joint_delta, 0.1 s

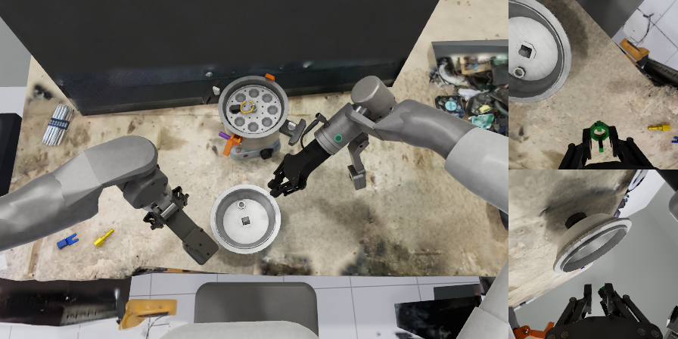R joints 106 34 -127 -79 -95 -17 -73, 365 -40 134, -44 68 -59, -86 -14 49, 17. L joints -143 41 136 -122 -37 14 -68, 308 162 144, 0 0 -100, -71 70 0, 23. Camera 146 0 849, 34 0 -94, 0 -100 0

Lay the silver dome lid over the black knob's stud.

R463515503530556478498499 L500500500500500500500477
